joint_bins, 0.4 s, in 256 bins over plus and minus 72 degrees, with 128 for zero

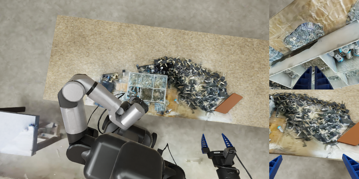R joints 62 -47 -69 -130 55 -57 44, 240 -412 172, 76 31 -57, 37 -93 -2, 102. L joints -116 51 -88 -135 -99 -70 -7, 290 22 86, 33 -10 -94, 30 95 0, 4. Camera 271 57 1034, 7 3 -100, 35 -94 0

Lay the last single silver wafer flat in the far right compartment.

128 128 128 128 128 128 128 255 132 106 130 176 133 123 140 0
